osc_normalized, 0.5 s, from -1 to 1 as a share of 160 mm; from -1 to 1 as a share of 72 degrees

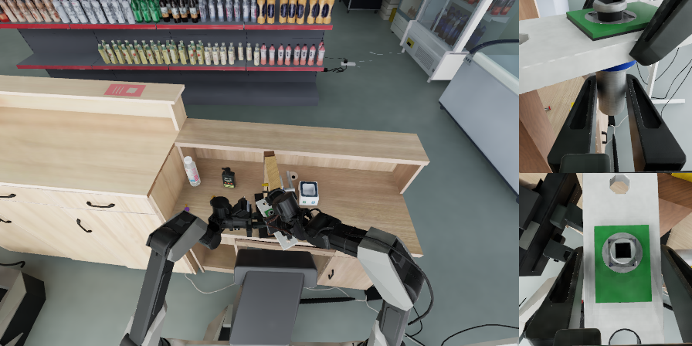R 345 -30 328, 63 37 -68, 48 -88 -3, 52. L 350 -21 284, 3 -100 0, -100 -3 -1, 20. Camera -59 5 1013, 65 1 -76, 1 -100 0

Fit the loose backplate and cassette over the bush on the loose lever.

[0.009, 0.006, 0.073, 0.021, -0.018, -0.003, 0.79, -0.004, 0.002, -0.002, 0.000, 0.000, 0.000, 1.00]
